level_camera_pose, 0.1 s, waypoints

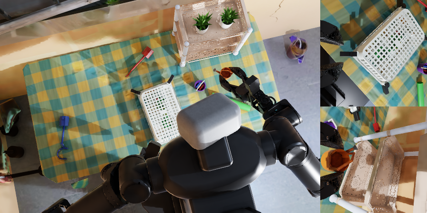R 278 1659 401, -52 52 67, 79 -1 62, 48. L -28 1690 65, 19 88 43, 91 0 -42, 35. Camera 1798, 0 99 15, 100 0 0
R570915350448552567579499562048 L493923266519588543591500458035

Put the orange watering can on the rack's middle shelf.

R565900359470550581594500534003 L493923266520588542591499458036
